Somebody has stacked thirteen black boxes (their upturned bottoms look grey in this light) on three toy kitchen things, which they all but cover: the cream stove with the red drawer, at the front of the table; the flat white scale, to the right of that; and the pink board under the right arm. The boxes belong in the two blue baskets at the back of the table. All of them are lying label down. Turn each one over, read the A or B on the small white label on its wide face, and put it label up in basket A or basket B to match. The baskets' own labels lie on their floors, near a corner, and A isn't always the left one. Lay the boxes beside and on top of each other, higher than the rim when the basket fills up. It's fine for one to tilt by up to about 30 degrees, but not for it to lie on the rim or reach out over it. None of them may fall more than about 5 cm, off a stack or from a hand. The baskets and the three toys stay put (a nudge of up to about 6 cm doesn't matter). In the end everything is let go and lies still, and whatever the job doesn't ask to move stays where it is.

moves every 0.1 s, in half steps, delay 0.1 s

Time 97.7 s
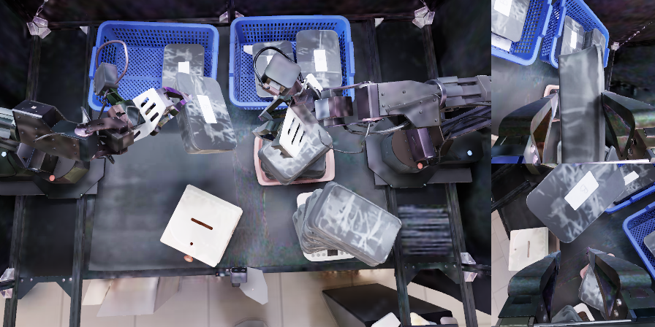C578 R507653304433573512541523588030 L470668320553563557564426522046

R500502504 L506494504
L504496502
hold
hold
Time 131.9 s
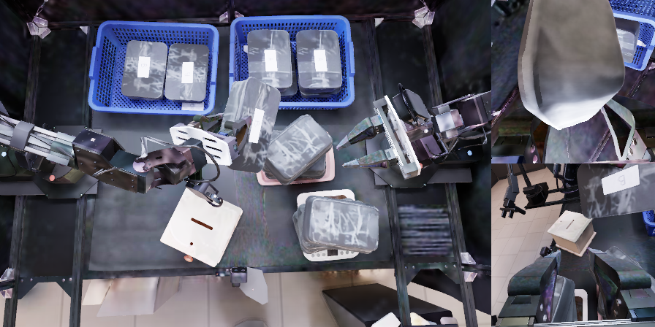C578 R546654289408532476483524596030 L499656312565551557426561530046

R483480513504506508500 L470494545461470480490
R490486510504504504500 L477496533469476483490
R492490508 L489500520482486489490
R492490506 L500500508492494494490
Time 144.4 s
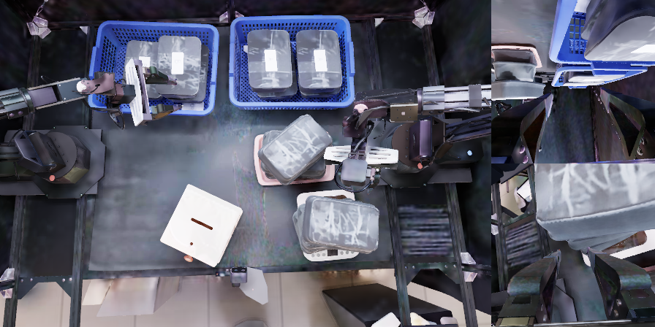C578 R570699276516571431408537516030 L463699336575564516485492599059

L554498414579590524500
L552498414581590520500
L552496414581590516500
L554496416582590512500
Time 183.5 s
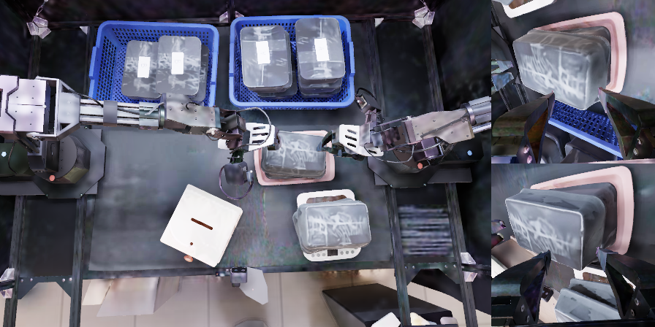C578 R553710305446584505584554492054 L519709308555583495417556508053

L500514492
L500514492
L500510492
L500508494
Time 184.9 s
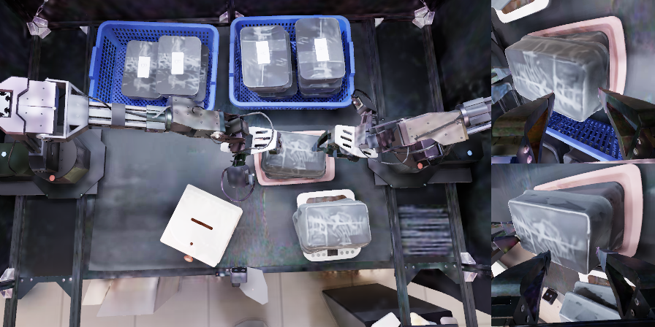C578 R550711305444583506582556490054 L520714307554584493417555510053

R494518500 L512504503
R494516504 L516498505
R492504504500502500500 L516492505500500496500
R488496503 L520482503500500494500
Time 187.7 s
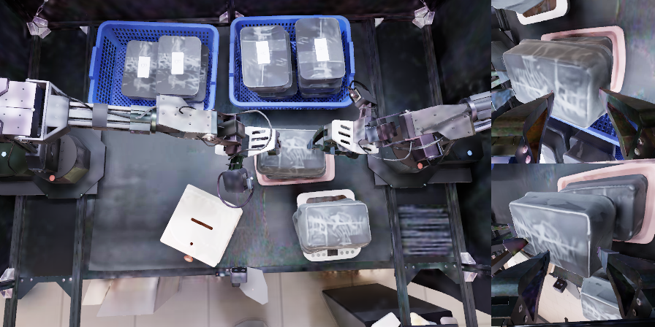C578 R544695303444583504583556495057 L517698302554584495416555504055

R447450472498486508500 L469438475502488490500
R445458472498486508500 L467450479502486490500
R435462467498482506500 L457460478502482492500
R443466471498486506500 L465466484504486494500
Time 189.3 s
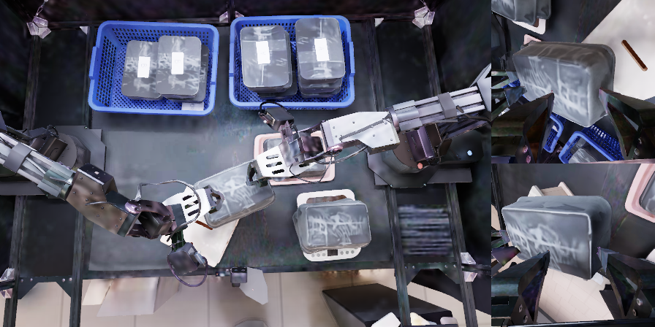C578 R507687282449584482579554530057 L484687270552584516422555470055

R440478455494484510500 L474498497508480496500
R432480449494482508500 L468504495508476496500
R440478455494484508500 L478504503508480496500
R442482449494484508500 L480506499510480496500
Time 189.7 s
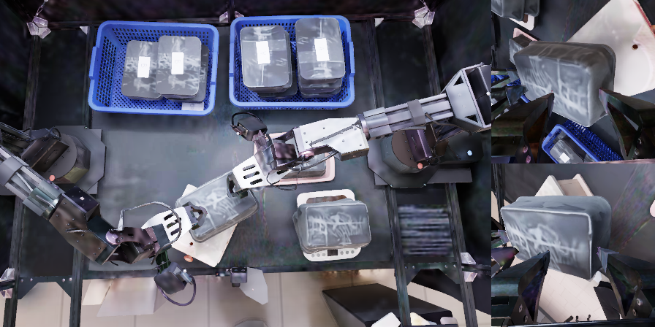C578 R497689277451584477575554538057 L475687262550584521425554462055

R438484443494482508500 L476514499510476496500
R448480448494484510500 L488508503510480496500
R456480450492486510500 L494508508510482494500
R460480448492486508500 L499508512510482494500
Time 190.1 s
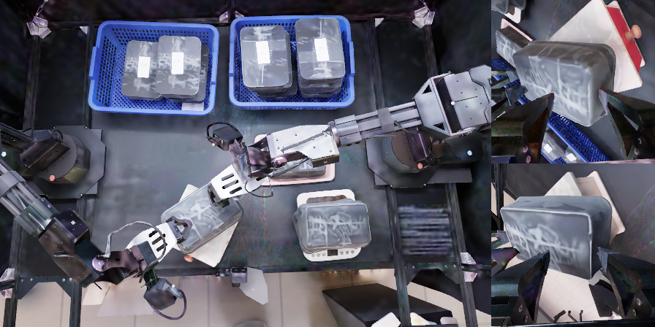C578 R488692273453584473572554544057 L467691256547585526428553456055

R462480448492486508500 L501506512508484494500
R476474457492490508500 L513500523508488494500
R482472457494492510500 L519502527508488494500
R484474459494492510500 L521502529508488494500
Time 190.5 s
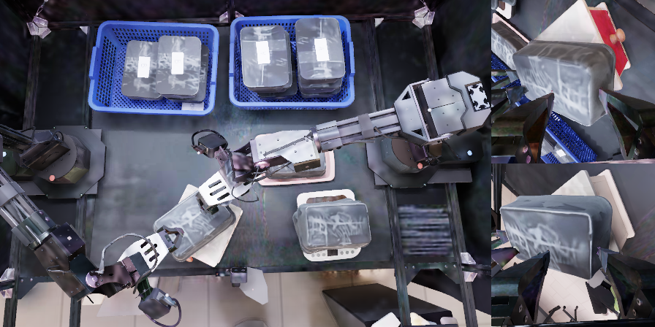C578 R483695270456585470570553548057 L463693252545585529430553453055

R484476457492492510500 L521504527508488494500
R486474455492492510500 L523502529508490492500
R486468459491494512500 L525500533508490492500
R488468459491494512500 L524502535508490492500
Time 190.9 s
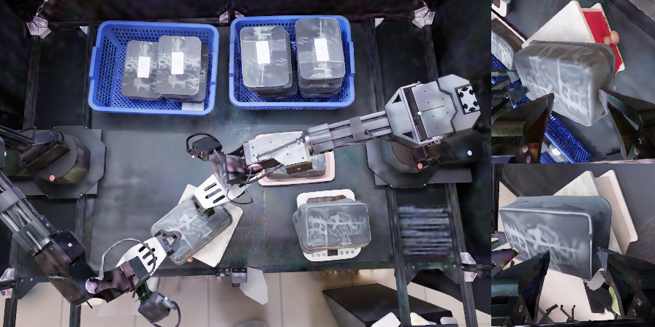C578 R481697269457585469569553550057 L462695250544585530431553451055

R490470462491496512500 L526506537508492494500
R490472460492496510500 L528508539508492494500
R494474464492496510500 L528504541510492494500
R498470462494496510500 L530502545510490494500
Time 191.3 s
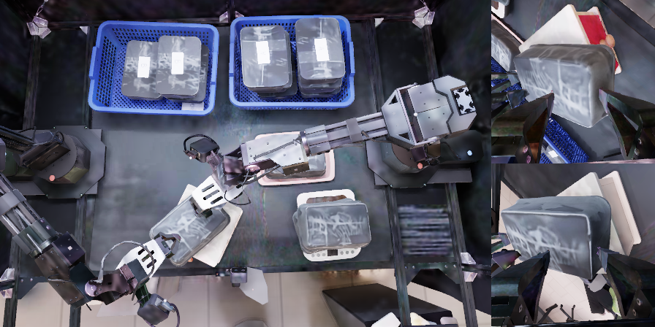C578 R479698268456584469568554550057 L461697248545585529431553450055

R500470466494498508500 L530498547510490494500
R500470464492496508500 L530496547510492494500
R502472466494496508500 L530496549510492494500
R502470464494496508500 L530496547510492494500
R500472466494498508500 L530494547510492494500
R502472464494498508500 L530496549510492494500
R502470464494496508500 L530496547510492494500
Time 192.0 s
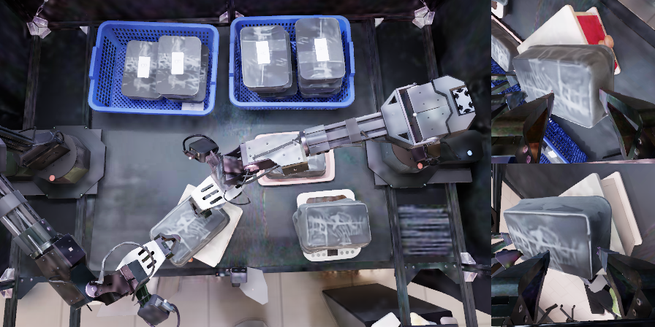C578 R479698268456584469568554550057 L461697248544585529432553450055

R502472464494496508500 L530494549510492494500
R502470464494496508500 L530494549510492494500
R502472466494496508500 L530494547510492494500
R502470464494496508500 L530494547510492494500
R506474466494496508500 L522502547510492494500
R509478470494496508500 L516508547510490494500
R513482473494494508500 L512510545510490494500
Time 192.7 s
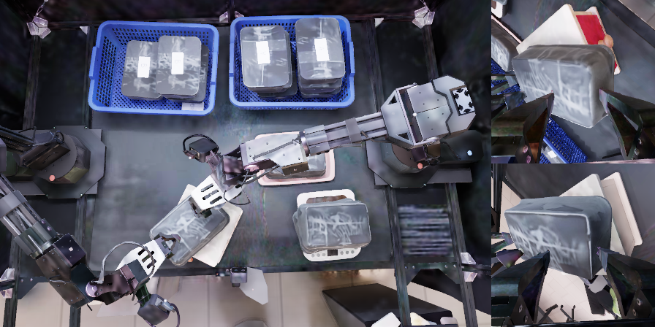C578 R479698268455584469567555550057 L461698248544585529432553450055

R517486475492494506500 L510508540510492494500
R519486481494496504500 L508506534508494496500
R521492485 L507506530508496498500
R521496489498498498500 L501508520506496500500
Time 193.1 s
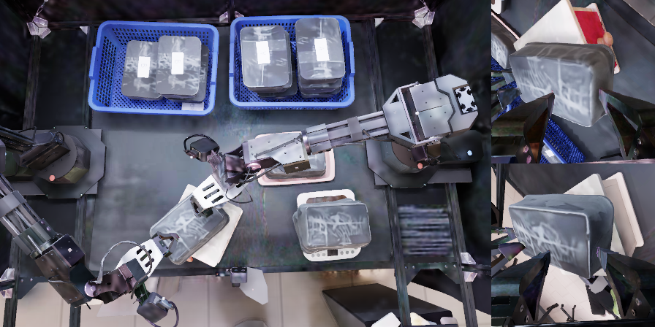C578 R479698268454583467566556550055 L460699249545584530433554449054

R520500497500498498500 L497510514504498502500
R522500501500498498500 L492510508
R524496505500500498500 L488510501
R524492509 L484506497
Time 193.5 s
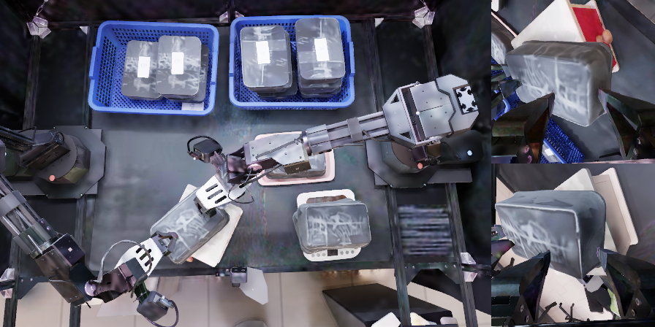C578 R481701268457584467567554550055 L459700249544584531433554449054

R523480513 L480506493
R529472517 L476500491
R533464521 L474494491
R529462513500500502500 L476488499490492500500
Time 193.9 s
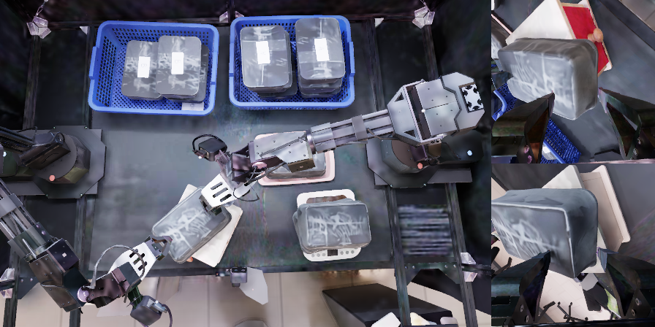C578 R485702270458585468568553551055 L455700247544584532433554449054

R524460503 L482482509476484499500
R522460493502498502475 L479472527452464496506
R525462487502498500475 L476470543438448495506
R527458477502496500487 L478474549428434499500
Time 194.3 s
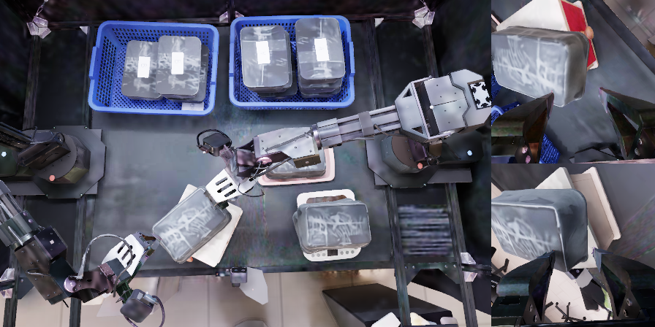C578 R488701272460586469569550552038 L450697247540589520442542430057

R527454471502496498500 L478482547424426503500
R530452461506496498500 L480492543424420509500
R530450457508498496500 L484498539425418513500
R530452447510498496500 L486508535427416519500
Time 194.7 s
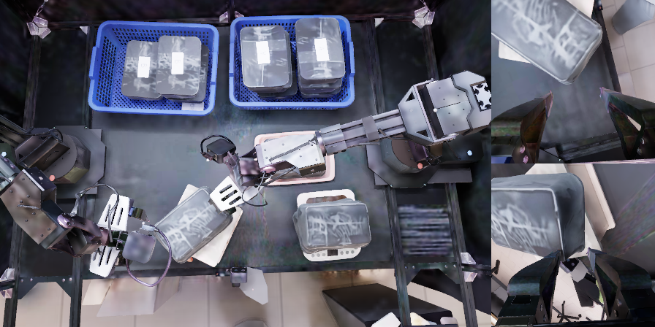C578 R492699268466590473572544554031 L446692254535593492483498401058

R530460445514500493500 L491510532429414521500
R523472441520504495500 L493514528431414527500
R519490439524508495500 L493516528433414531500
R507498442528508501500 L495518526432414537500
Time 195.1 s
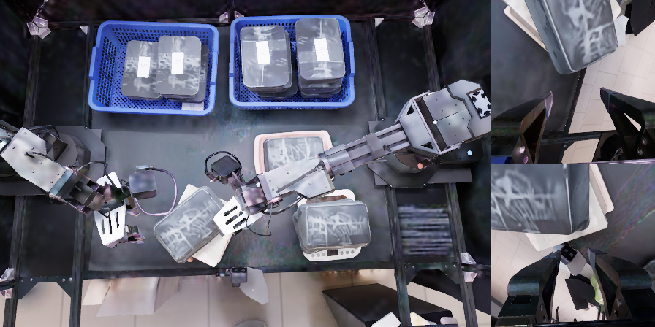C578 R496697259471594484576533556031 L444692258534588467538456419058

R494502446532506507500 L495520526434416539500
R486500457531504513500 L499520526434418543500
R482498461529502515500 L499522524432420547500
R479494473527504517500 L499522524432422553500
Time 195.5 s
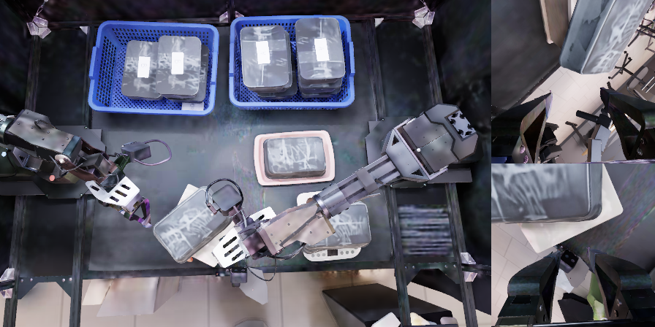C578 R494701251468595503578524559031 L444692262536578449580446473058

R479490477523506519500 L501524524429424555500
R479488485519506519500 L501526520427428559500
R481488485517506519500 L501526518425432561500
R482484491515508519500 L503530514423436565500
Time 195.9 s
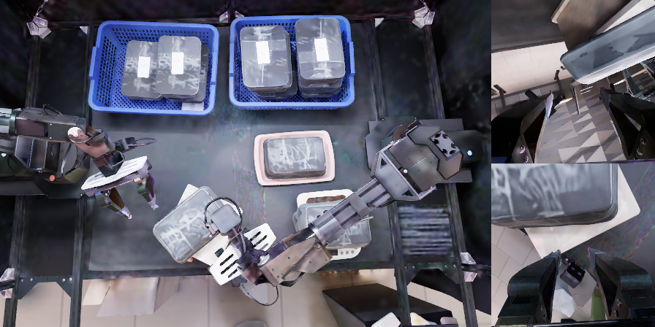C578 R490704247461590519578521559031 L445694265540564434591476533058

R484482493511508517500 L505530512419440566500
R490480492507506514500 L506532510417448568500
R492476494505504512500 L506530510413452570500
R494476494503504512500 L506530508411456572500
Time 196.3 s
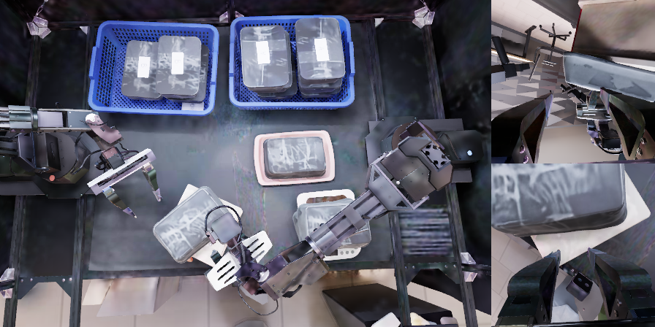C578 R487705247456585528579522557031 L447697268544545422573533560058

R494478494503504512500 L506528508409460572500
R498476494502504508500 L506528508411464570500
R502476492500500506500 L506526510411468566500
R502472494 L504520508425476555500
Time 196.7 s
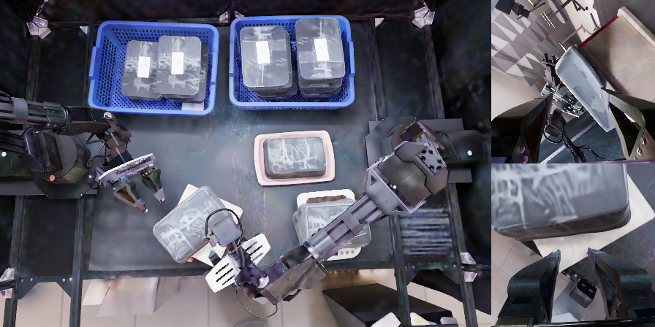C578 R486706247454583531580523556031 L449702270549520415535585540058

R502474494 L502516508438482543500
R502472496 L500512506450486536500
R504474494 L496512506455488532500
R504474494 L492508504471492523500
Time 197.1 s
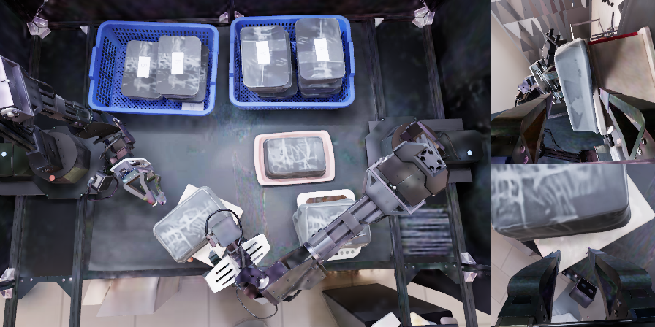C578 R486706247454583532579523556031 L451705271554504416509599510058

R504474496 L490506502483496513500
R504476498 L490504502492498508500
R502476496 L490504500494498506500
R502480498 L490502502494498506500
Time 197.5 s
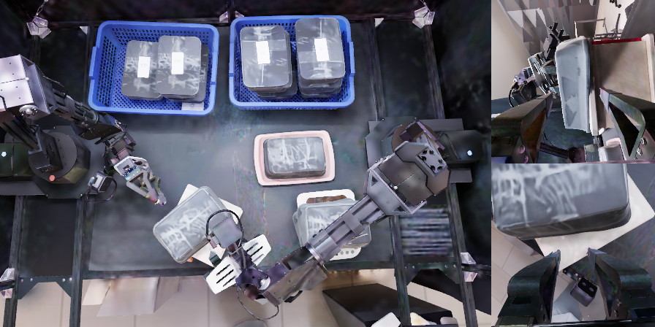C578 R486705246453582531579524556031 L452705271556500417504600503058

R502486502 L488502499494498506500
R502494500 L490502500496498504500
R502500500 L494500500
hold
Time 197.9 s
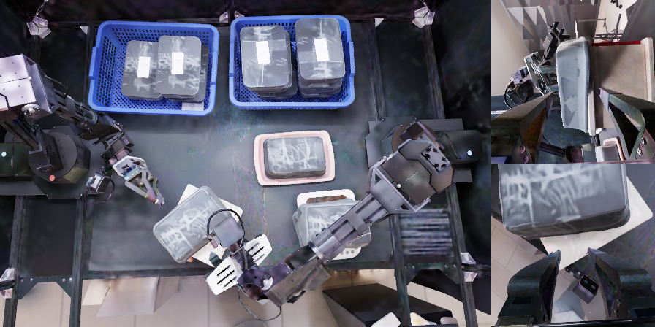C578 R486702246452582530579526556031 L451706271557499418502600501059

hold
hold
R500504502
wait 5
L504500492
L509498486
L511496476500500502500
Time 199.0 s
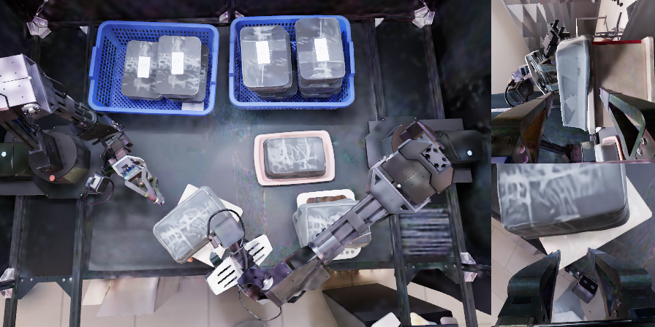C578 R486703246452582530579526556031 L451706272558499418502600500059

L511494468500498502500
L513496469
L511498468
L511498476500498500500
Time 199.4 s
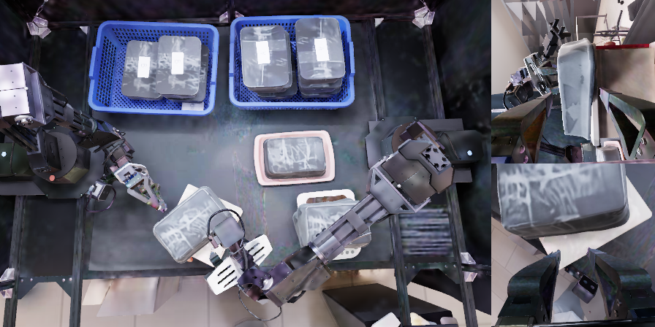C578 R486703246452582530579526556031 L453705267559499419502600500059

L511500480
L507498488
L502500492
R492502508 L502500494
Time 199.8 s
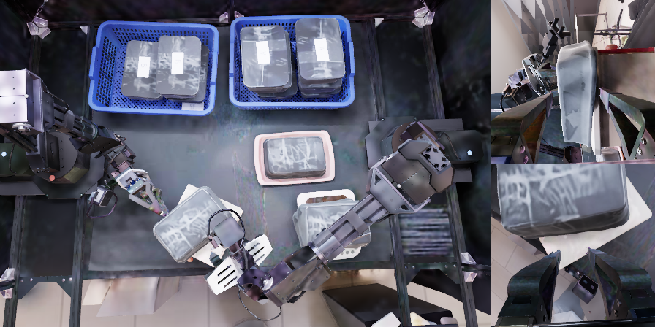C578 R486703246452582530579526556031 L454705264560499420501600500059

R485506517500498500500 L500500494
R477508525500494500500 L500500494
R473512533 L500500494
R475508533500492500500
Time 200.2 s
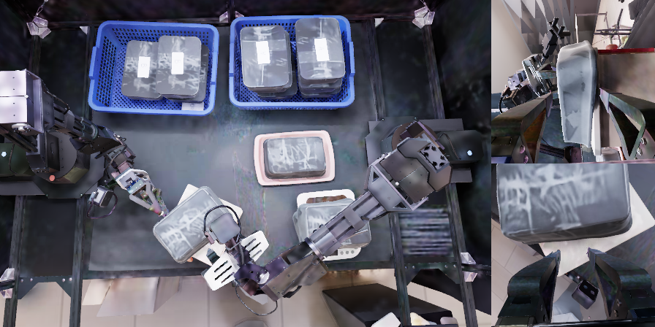C578 R484704248451582530578525557031 L454705264560499420501600500059

R479504533500486502500
R478498535500484502500
R478496535500484502500
R479498533500486500500
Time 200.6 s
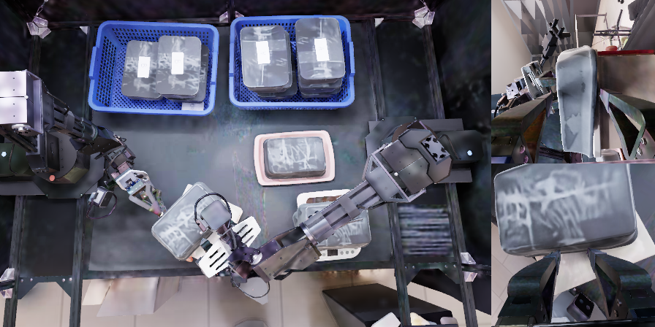C578 R480705254449582526573525563031 L454705264560500420501600500059

R479498531500488500500
R485498521500494500500
R491498512
R498496502
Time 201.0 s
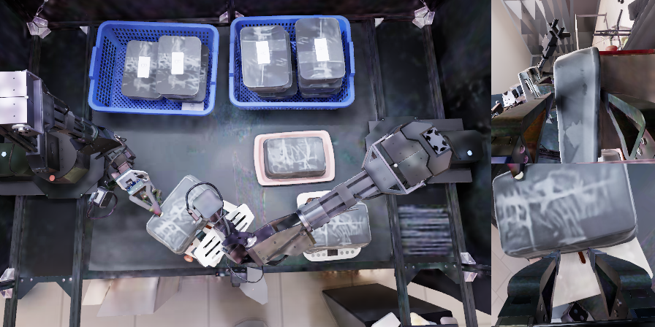C578 R477705259448582523570525567031 L454705264560500420501600500059

hold
R498496502 L500498500500500500460
L500500500500500500460
L500500502500500502460
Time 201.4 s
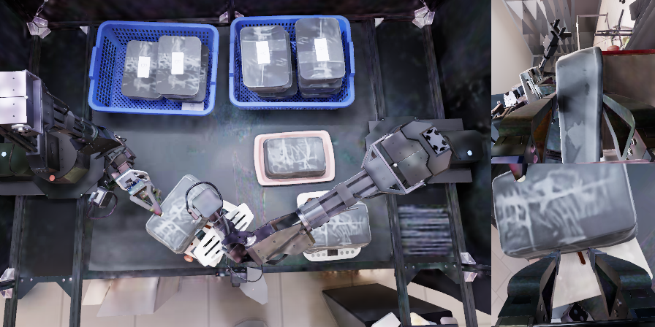C578 R477705259448582523569525568031 L454704264560499420502600500046

L500502502500500502460
L500502500500500500460
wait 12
R508498492 L496490508
R517492485 L491478514
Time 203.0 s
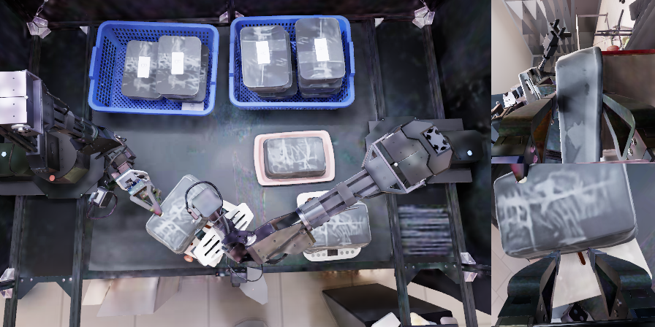C578 R477705259448582523569525568031 L454704264559499420502600500046

R529480475 L481462527502502500490
R540472462 L472444539504506498490
R545456484504494504500 L473440567533512483490
R545440514508490506500 L478440587559516469490
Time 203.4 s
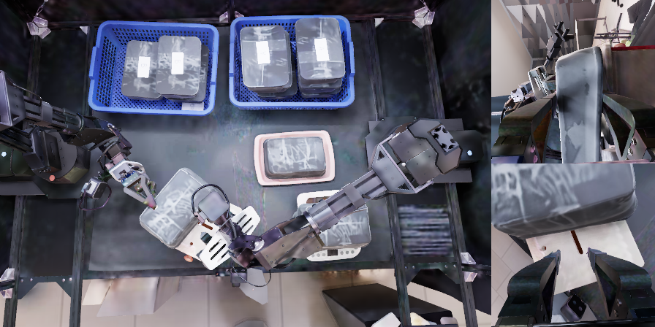C578 R482701257448582523569525568031 L451697269556502417502600504046

R540430548510490508500 L493448602584514458490
R533426568514490509500 L505456602594512454490
R529426577514490511500 L518464599600510456490
R524430585514492511500 L526466599602508455490
